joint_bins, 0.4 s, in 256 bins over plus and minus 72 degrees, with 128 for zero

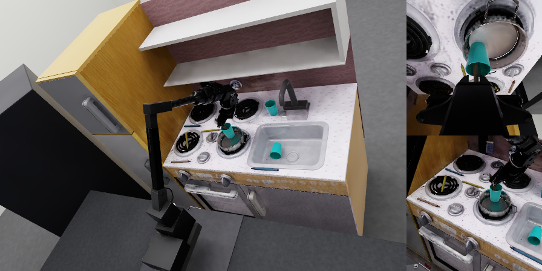R joints -10 37 -4 38 66 61, 396 21 89, 1 53 -84, -100 0 -1, 16. Camera -199 -510 749, 52 57 -64, 36 -82 -44

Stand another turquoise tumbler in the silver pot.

119 120 130 121 134 106 230
